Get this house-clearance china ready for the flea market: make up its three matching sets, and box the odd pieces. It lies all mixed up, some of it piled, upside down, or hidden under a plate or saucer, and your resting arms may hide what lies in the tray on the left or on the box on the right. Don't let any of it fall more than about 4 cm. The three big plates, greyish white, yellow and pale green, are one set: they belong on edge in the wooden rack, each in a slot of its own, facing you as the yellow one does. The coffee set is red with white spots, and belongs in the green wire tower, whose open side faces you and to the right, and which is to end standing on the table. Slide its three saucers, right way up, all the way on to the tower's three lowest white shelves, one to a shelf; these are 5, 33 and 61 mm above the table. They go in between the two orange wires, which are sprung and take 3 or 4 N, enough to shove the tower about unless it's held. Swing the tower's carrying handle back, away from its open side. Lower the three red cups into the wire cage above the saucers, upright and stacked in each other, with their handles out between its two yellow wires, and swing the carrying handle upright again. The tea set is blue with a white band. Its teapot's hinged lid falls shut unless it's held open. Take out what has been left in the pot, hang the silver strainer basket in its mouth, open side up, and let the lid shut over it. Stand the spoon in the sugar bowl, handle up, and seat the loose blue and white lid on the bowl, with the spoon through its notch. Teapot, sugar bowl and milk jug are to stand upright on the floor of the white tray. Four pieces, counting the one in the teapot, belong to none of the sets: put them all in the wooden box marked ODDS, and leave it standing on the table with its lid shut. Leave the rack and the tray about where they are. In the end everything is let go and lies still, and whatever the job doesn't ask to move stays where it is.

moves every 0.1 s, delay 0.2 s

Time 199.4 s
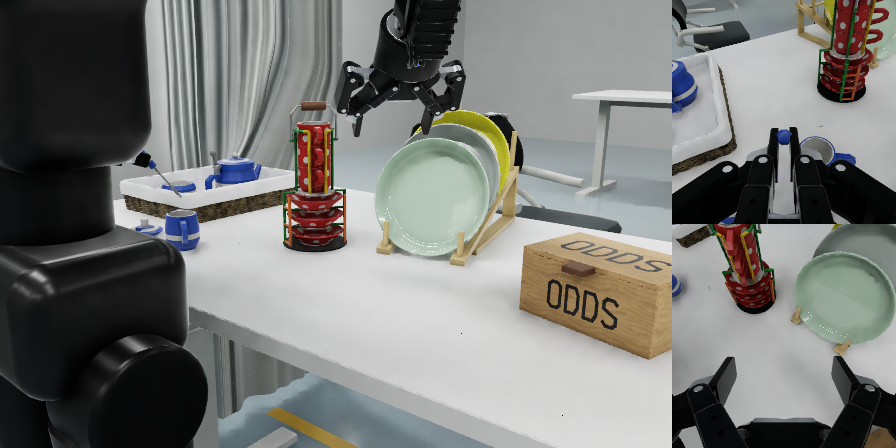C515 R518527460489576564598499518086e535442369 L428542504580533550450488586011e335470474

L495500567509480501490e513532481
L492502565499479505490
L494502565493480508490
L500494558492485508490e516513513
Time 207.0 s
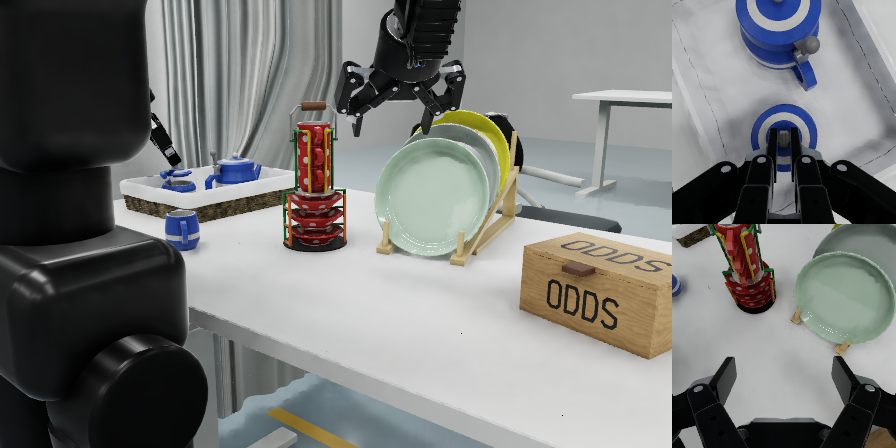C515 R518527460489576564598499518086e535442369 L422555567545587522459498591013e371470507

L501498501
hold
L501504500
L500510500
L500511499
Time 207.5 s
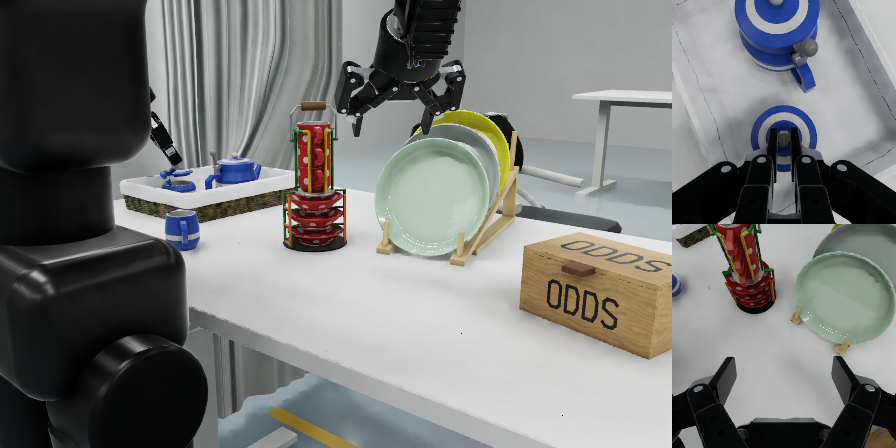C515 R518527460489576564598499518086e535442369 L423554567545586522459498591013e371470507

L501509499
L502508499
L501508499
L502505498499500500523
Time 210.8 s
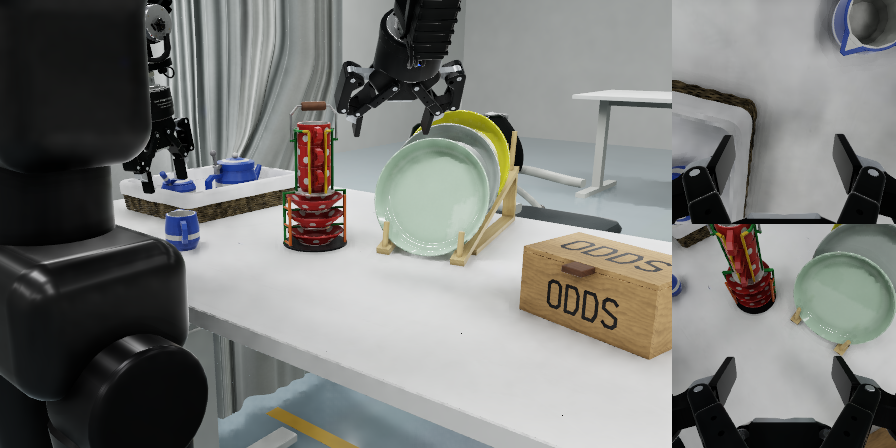C515 R518527460489576564598499518086e535442369 L428560520510599510554486583078e378459511

L526502460506529511500
L526501466506526509500e586477478
L520501474505519507500
L515501482503514505500
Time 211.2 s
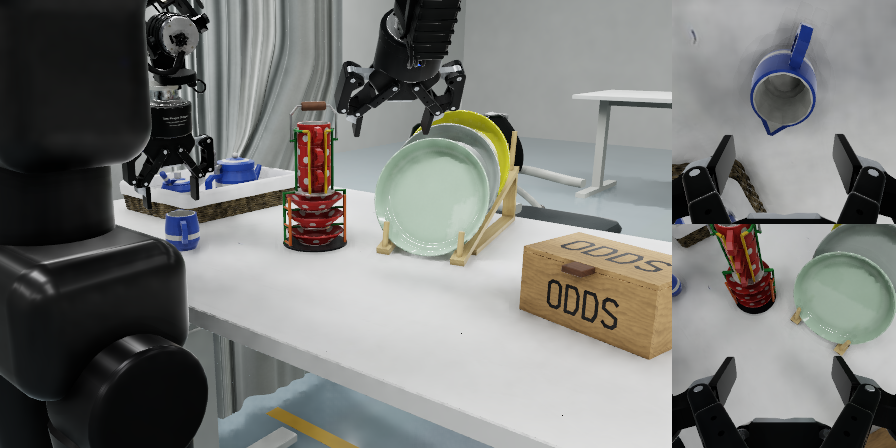C515 R518527460489576564598499518086e535442369 L433563504497599514580494559078e404453512

L508501491501507502500
L503500496
Le504498497
Le504498497
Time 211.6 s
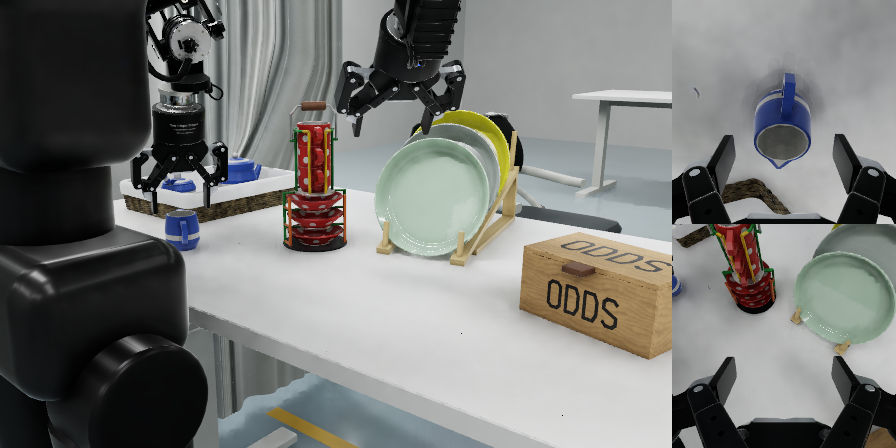C515 R518527460489576564598499518086e535442369 L438563496493598519591498542078e421450506

hold
hold
hold
hold
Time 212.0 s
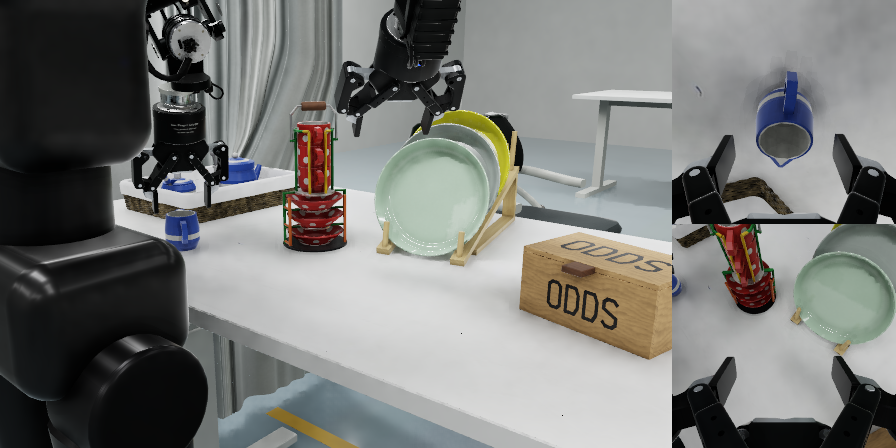C515 R518527460489576564598499518086e535442369 L439563497493598519591498542078e421449505

hold
hold
hold
hold
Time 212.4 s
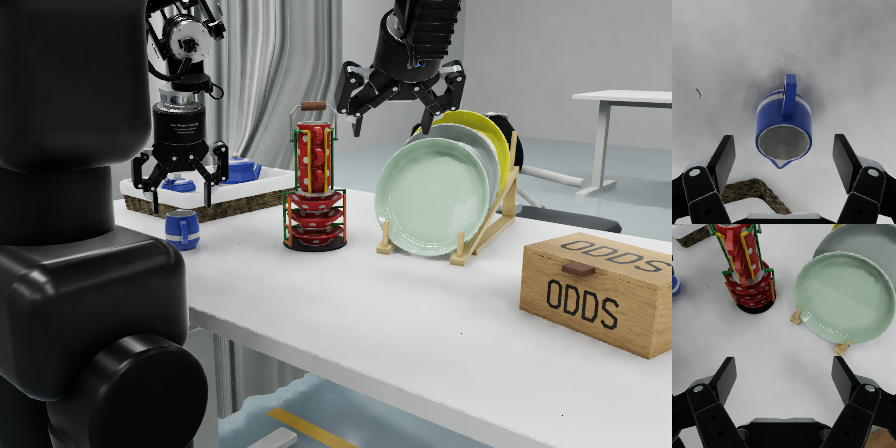C515 R518527460489576564598499518086e535442369 L438563496493598519591498542078e422450505

hold
L500507502
L499514503
L498518504
L498519503e510509492
L498518503e512507491
L501515504
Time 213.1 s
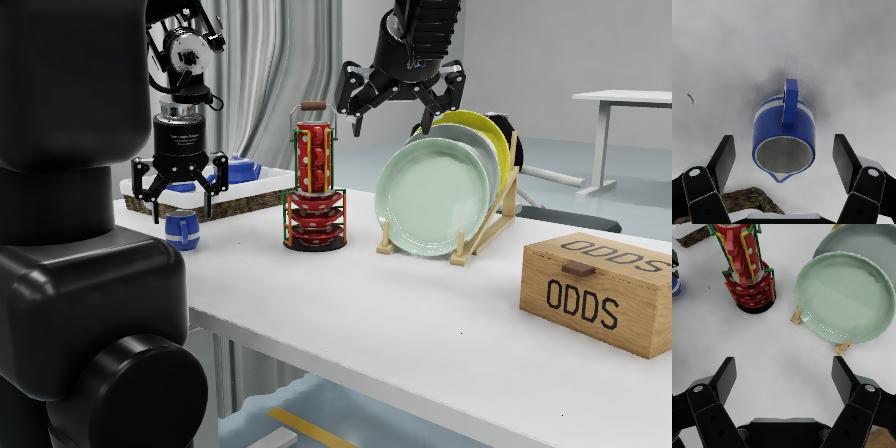C515 R518527460489576564598499518086e535442369 L438568497493598518591498542078e422453504

L501508502501501500460
L500503500501500500460
L501501501500500500460
L500501500500500500460
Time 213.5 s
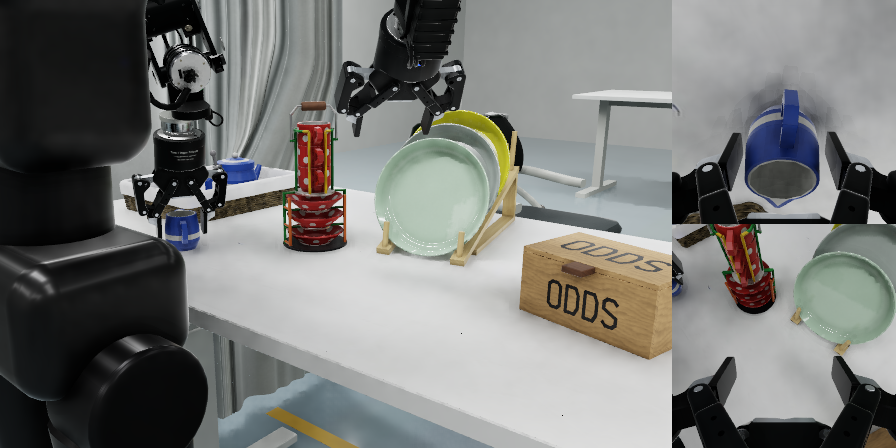C515 R518527460489576564598499518086e535442369 L438573498493598519591498541061e425455502

L500501500500500500460
L500501500500500500460
hold
hold
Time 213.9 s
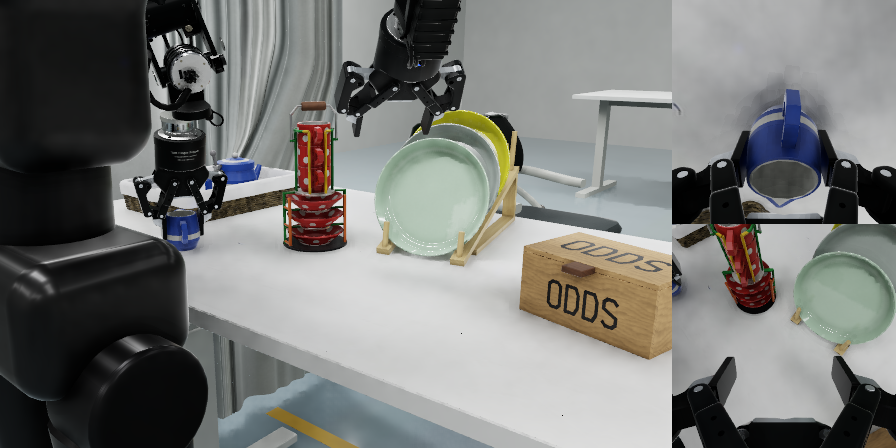C515 R518527460489576564598499518086e535442369 L438573498493598519591498541055e425454502

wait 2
L500495500
L500489500
L500479508
L500474516
L499469534501502499490e494462505
L497467548501504500490e490459505
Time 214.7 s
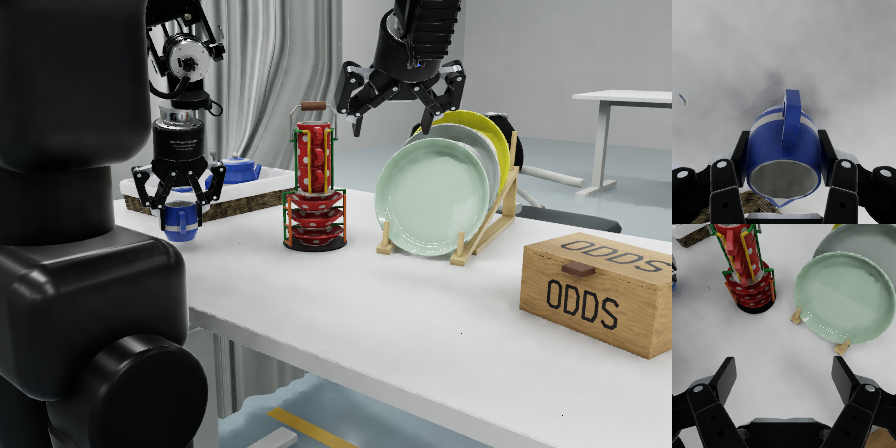C515 R518527460489576564598499518086e535442369 L437568499493598519591499541055e424450503

L498466558502503500490
L498468560502503499490
L496478562501503499490
L496487563501503499490
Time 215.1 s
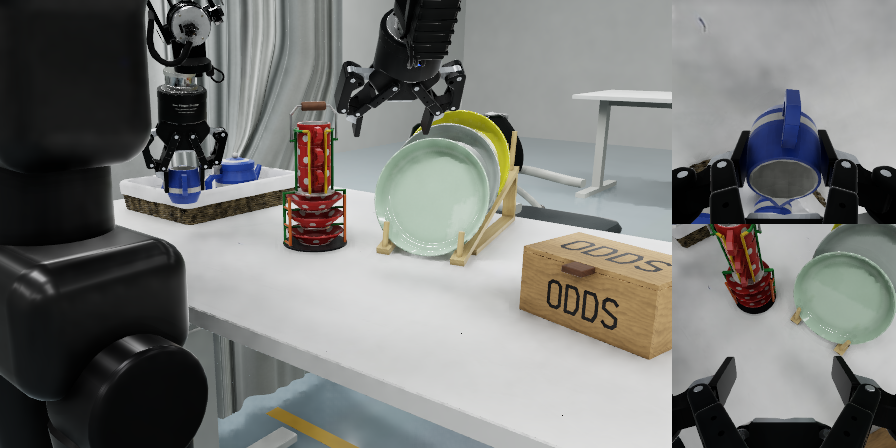C515 R518527460489576564598499518086e535442369 L436558513493598518593500536055e421438505

L494499564502502499490
L493509563501502500490
L492515553501502500490
L492516544501502500490
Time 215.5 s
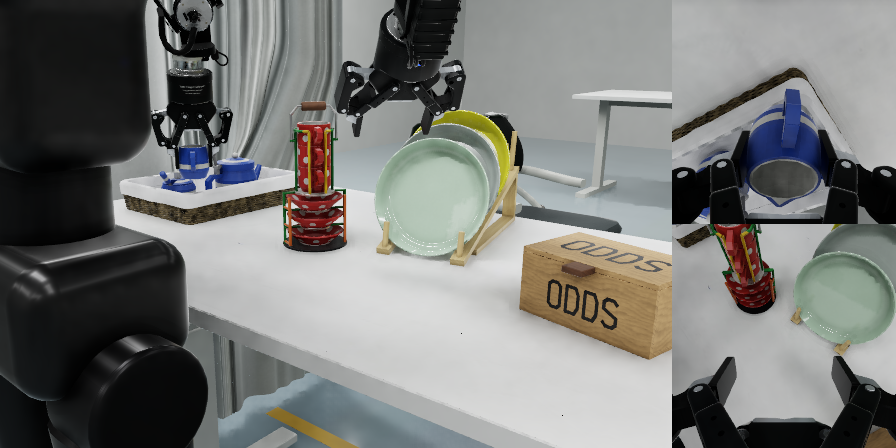C515 R518527460489576564598499518086e535442369 L435553541496598519596498529055e415437508

L494525523
L496532511
L498534499
L499529499
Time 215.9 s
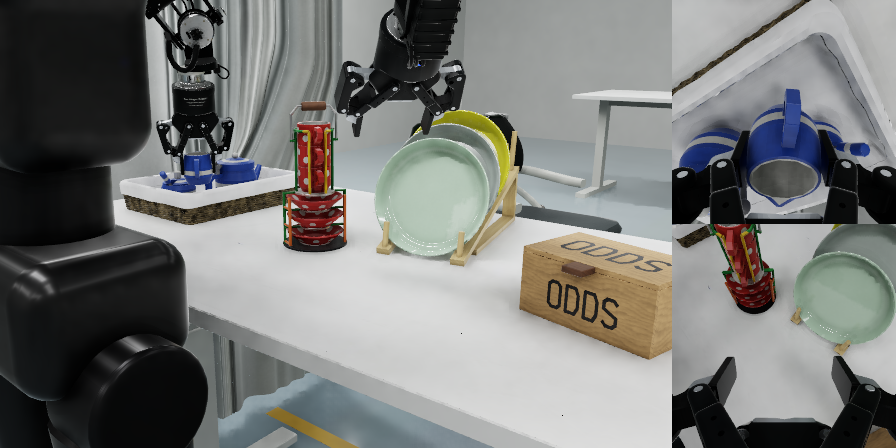C515 R518527460489576564598499518086e535442369 L433558556497598521596497527055e414447509

L499521499
L499515499
L500507499500500500514
L499503500500500501514
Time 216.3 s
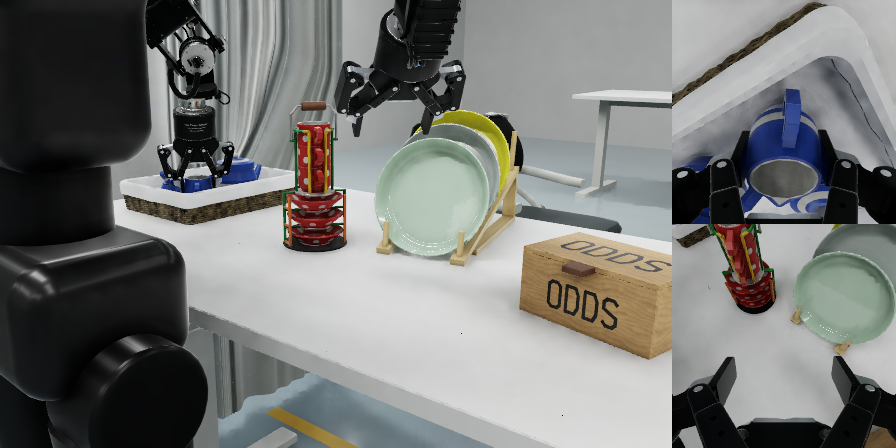C515 R518527460489576564598499518086e535442369 L432569555496598520596498527055e416459507

L500500501500500500512
hold
hold
hold
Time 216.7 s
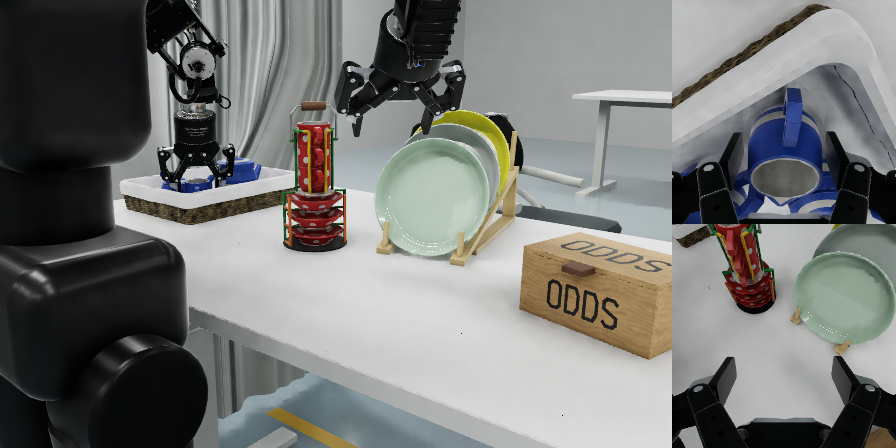C515 R518527460489576564598499518086e535442369 L432571555496598520596498527067e416461506

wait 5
L501489498
L501479495
L503467496
L502462496
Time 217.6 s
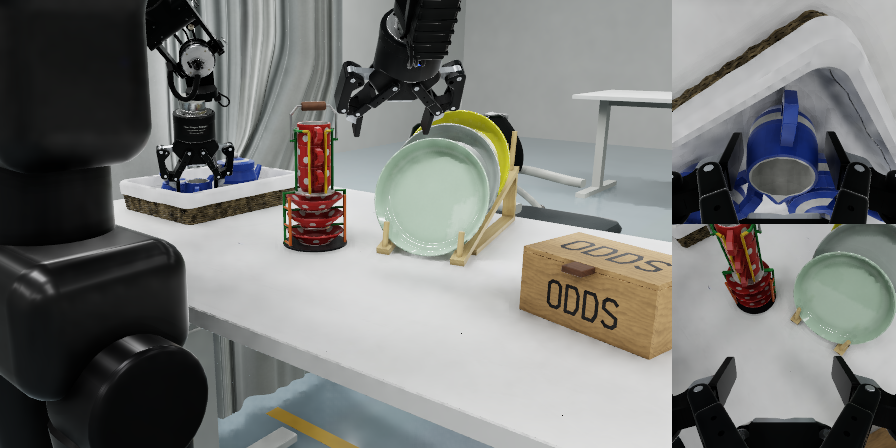C515 R518527460489576564598499518086e535442369 L432569554496598520596498527067e415458507

L503458493
L502457490
L503457488501500500521
L503457488501500500521e499458492
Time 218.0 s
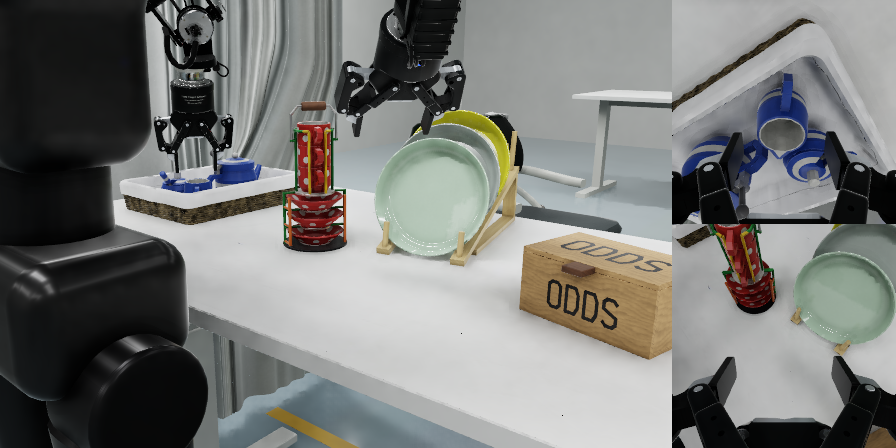C515 R518527460489576564598499518086e535442369 L433555550496598520596498527067e414442509

L503466490500500500514e501466491
L504474494
L501487496
L499495500
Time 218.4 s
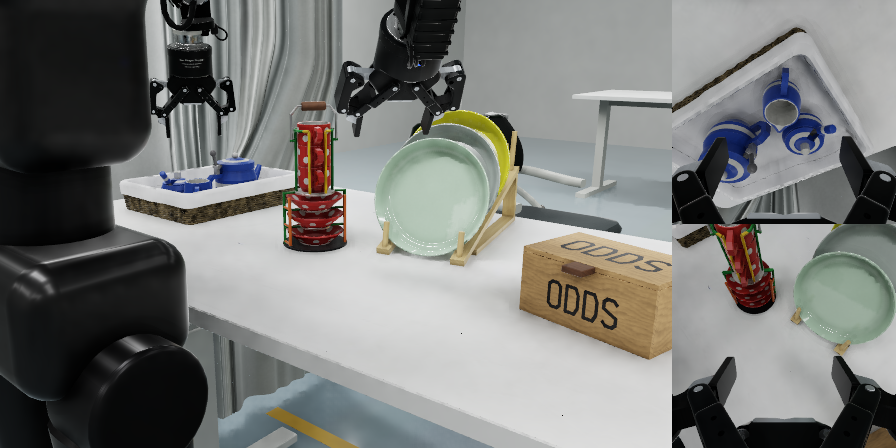C515 R518527460489576564598499518086e535442369 L434541546496598520596498527087e413428507

hold
hold
hold
hold
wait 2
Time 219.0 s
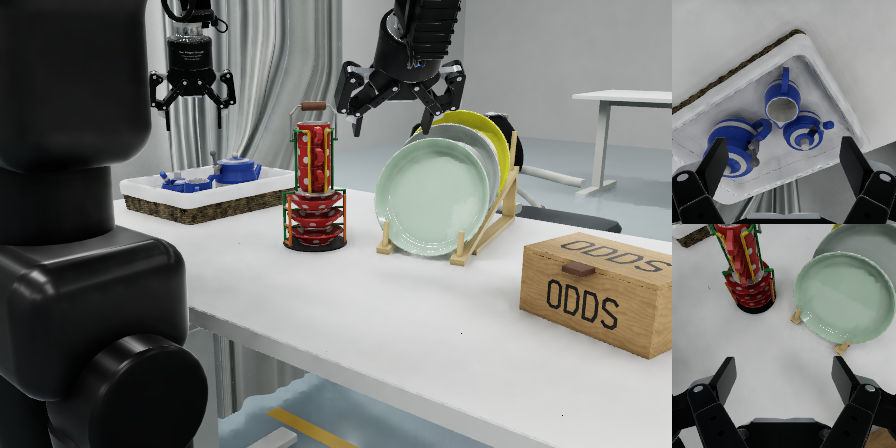C515 R518527460489576564598499518086e535442369 L434538545496598520596498527087e413426506

hold
hold
hold
hold
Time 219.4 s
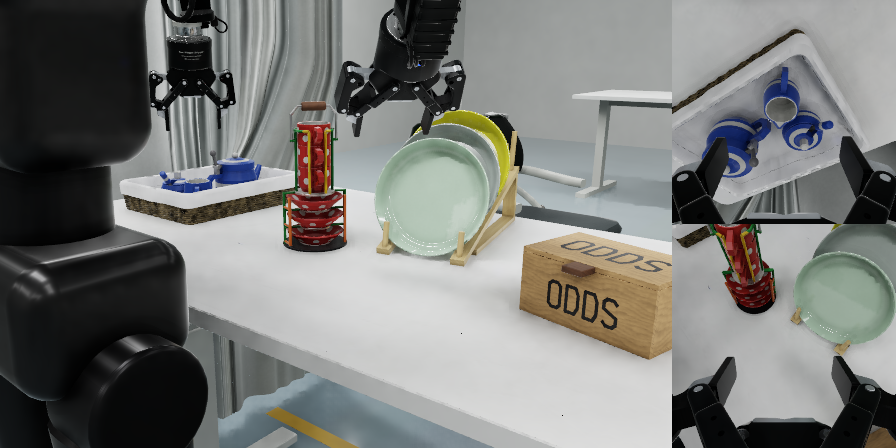C515 R518527460489576564598499518086e535442369 L434538545496598520596498527087e413426506

hold
hold
hold
hold
